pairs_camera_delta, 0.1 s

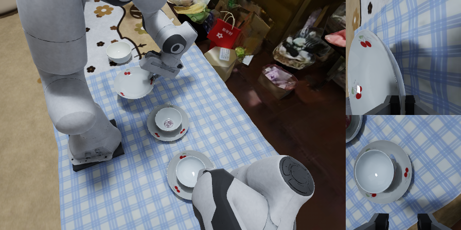R 153 228 570, -22 44 87, 93 38 4, 31. L -98 -179 888, -62 59 51, 69 10 72, 5. Camera 774, 0 -51 -86

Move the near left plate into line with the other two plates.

R: grip=-1 | L: position x=+1 y=-2 z=+0 rotation rx=+0.3 ry=+0.1 rz=+0.3 grip=-5
